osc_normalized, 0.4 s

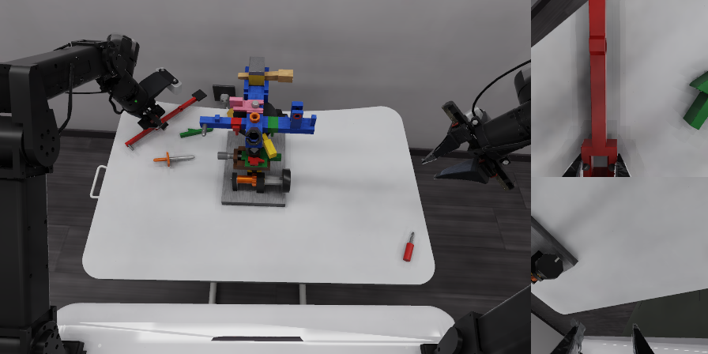R 308 -309 190, 1 52 -85, -65 -64 -40, 31. L 517 250 26, 19 -18 -96, -70 -71 0, 21. Camera 0 -1 700, 48 -2 -88, 1 -100 3

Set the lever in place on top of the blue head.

[0.000, 0.000, 0.000, 0.000, 0.000, 0.000, 0.28, -0.001, 0.004, 0.075, 0.000, -0.003, 0.000, 1.00]
